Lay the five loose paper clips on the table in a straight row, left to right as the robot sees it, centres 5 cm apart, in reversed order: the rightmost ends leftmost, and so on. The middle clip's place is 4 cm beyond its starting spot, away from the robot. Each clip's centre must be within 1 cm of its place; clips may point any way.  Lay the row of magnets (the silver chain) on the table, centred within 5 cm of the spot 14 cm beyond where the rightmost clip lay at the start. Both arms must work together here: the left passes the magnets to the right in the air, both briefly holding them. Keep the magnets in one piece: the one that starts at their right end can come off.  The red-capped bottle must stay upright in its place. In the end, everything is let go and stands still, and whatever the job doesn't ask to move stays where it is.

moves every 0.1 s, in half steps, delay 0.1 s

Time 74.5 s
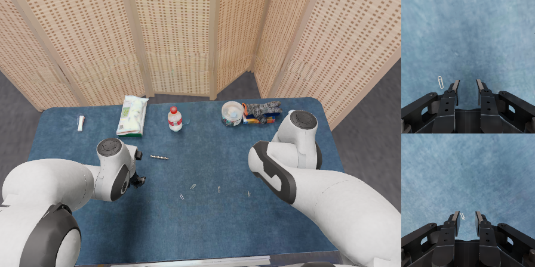C561 R569725343500600500584500446024e561600242 L435754334498600498599501488024e430603263

L439530488504484496500
L441536490504486496500
L449540490504488496500
L462548493502494496500
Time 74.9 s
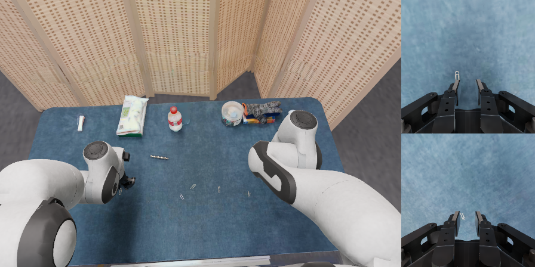C561 R569725343500600500584500446024e561600242 L425755333499600499600501496024e428603264

L476550494
L484548495
L490544497
L492538499
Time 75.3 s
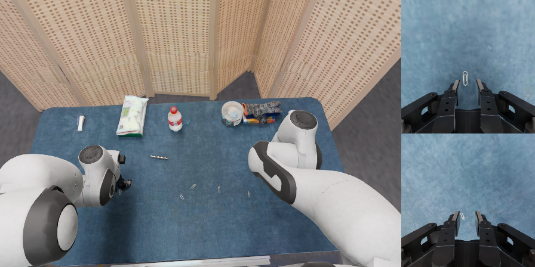C561 R569725343500600500584500446024e561600242 L422760332499600499600501498024e427604269

L492532503
L492528505
L494526506
L493526508
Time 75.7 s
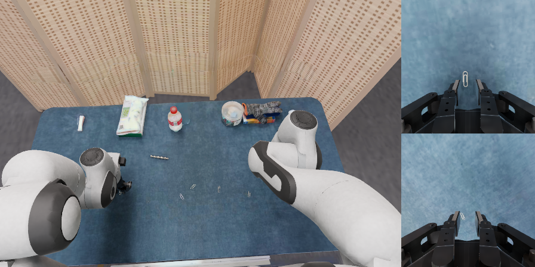C561 R569725343500600500584500446024e561600242 L422763331499600499600501498024e427606272

L493522508
L493520508
L493516508
L493516508
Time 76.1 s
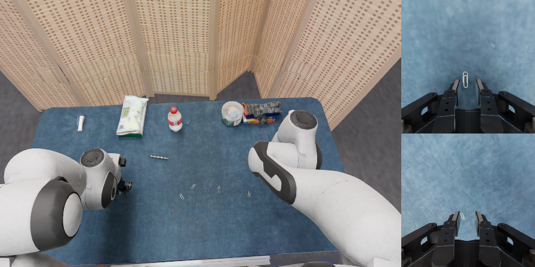C561 R569725343500600500584500446024e561600242 L422764331499600498600501498024e427606273

L493516508
L493518508
L496520506
L498518504
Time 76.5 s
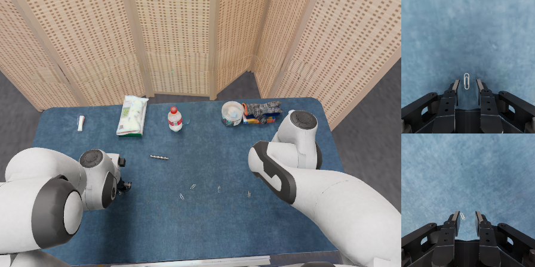C561 R569725343500600500584500446024e561600242 L421765331500600499600500498024e427607274

L500514504
L502508504
L502504504
L500502504
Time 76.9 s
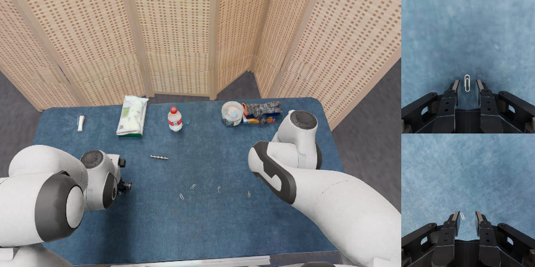C561 R569725343500600500584500446024e561600242 L421767331500600499600500498024e426608277

L500502504
L500502504
hold
hold
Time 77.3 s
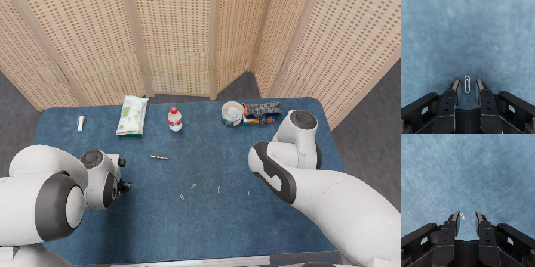C561 R569725343500600500584500446024e561600242 L421767332500600500600500498024e426608277

hold
hold
L500502500500500500485
L500502500500500500485
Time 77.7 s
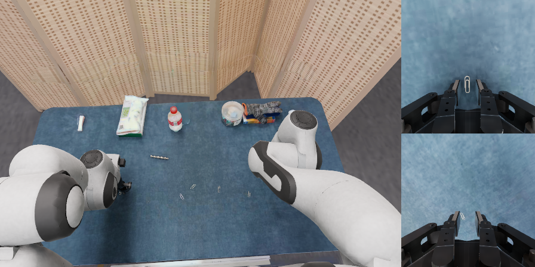C561 R569725343500600500584500446024e561600242 L421767332500600500600500498024e426608277

L500504500500500500485
L508504499
L510498499
L510492499
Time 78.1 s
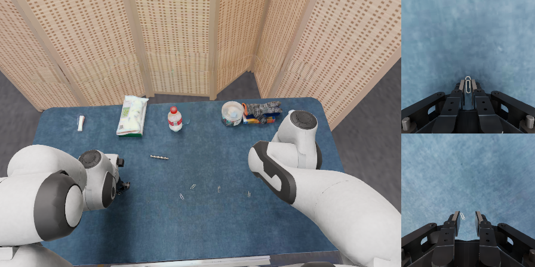C561 R569725343500600500584500446024e561600242 L420767332500600500600500499009e426608277

L510484499
L510474499
L508468499
L504464498
L502464494
L501466492
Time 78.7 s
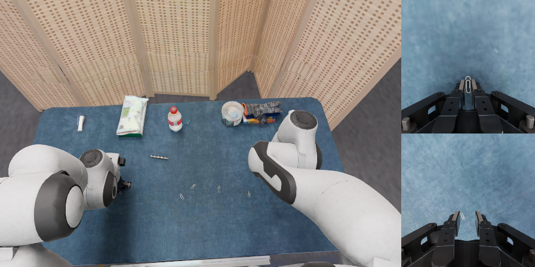C561 R569725343500600500584500446024e561600242 L421766333500600500600500498009e426608277

L501468490
L501470490
L501472488
L501472488
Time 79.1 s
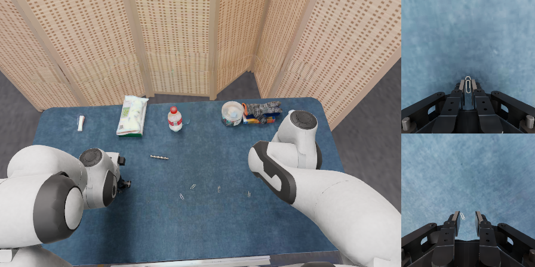C561 R569725343500600500584500446024e561600242 L421766333500600500600500498009e426607276

L501472492
L498476494
L498482494
L498492494
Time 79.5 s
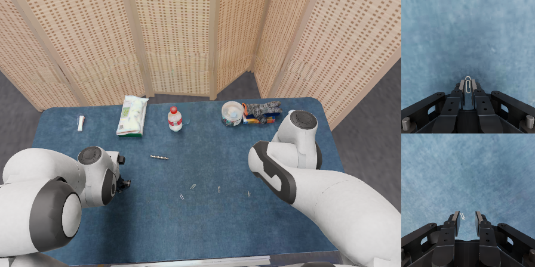C561 R569725343500600500584500446024e561600242 L421763333501600499600499498009e426606273

L498498494
L498504498
L498506502
L500504504
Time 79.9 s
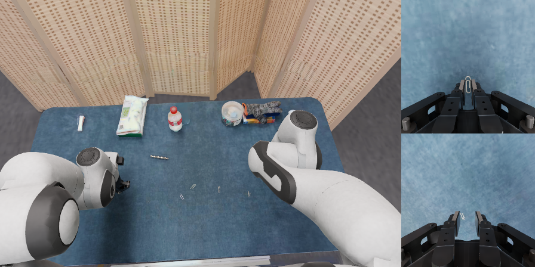C561 R569725343500600500584500446024e561600242 L421761331501600500600499499009e427605270

L500504504
L500504504
L498504504
L498504504
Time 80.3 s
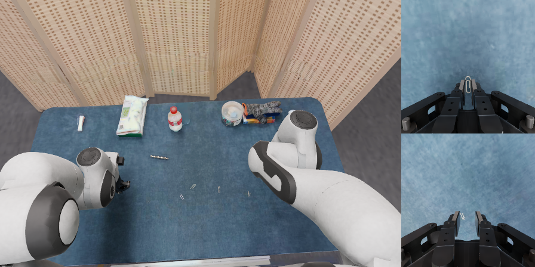C561 R569725343500600500584500446024e561600242 L421761331500600500600500498009e427605270

L498504504
L500504504
L512500505
L524494508
L553488510500510500500
L577480512500520500500
L583478512500522500500
L591474511500522500500
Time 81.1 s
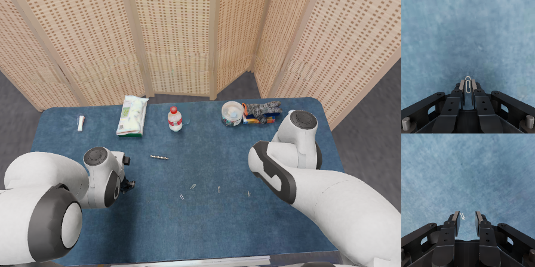C561 R569725343500600500584500446024e561600242 L428761332500600500600500493009e428605270

L592472509500522500500
L594470509498522500500
L596472509498522500500
L598474509498522500500
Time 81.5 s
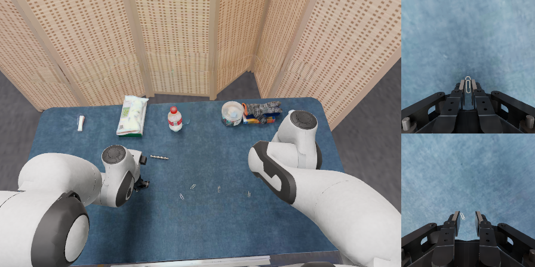C561 R569725343500600500584500446024e561600242 L440760333500600501598500483009e431605269

L596476509498522500500
L596480507498520500500
L596484509498520502500
L598486509498520502500
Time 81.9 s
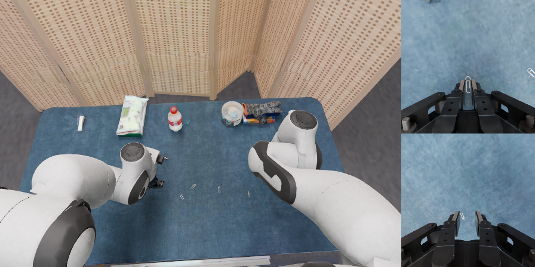C561 R569725343500600500584500446024e561600242 L456757335501600501595500470009e435604268

L600492509498520502500
L601496511496520500500
L599504511496520500500
L601510513494520502500
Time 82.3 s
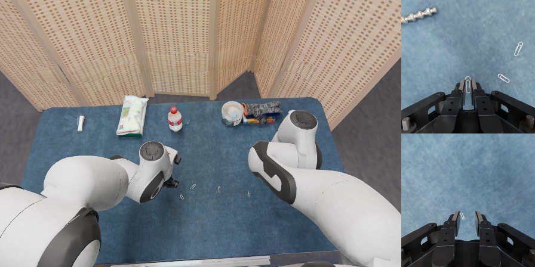C561 R569725343500600500584500446024e561600242 L471754335500600502592501460009e438605268

L603516513494520502500
L605518514494520502500
L605522514494524502500
L605524514494524502500
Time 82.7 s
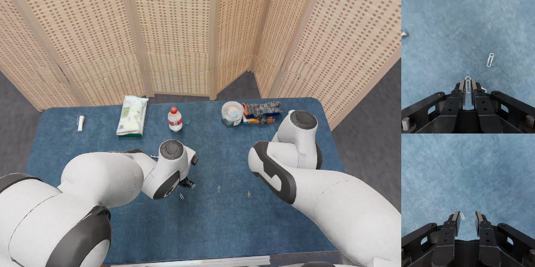C561 R569725343500600500584500446024e561600242 L483754336500600502588501452009e442606270

L601526515494524502500
L575522513494518500500
L565526513496518500500
L555528510496520502500
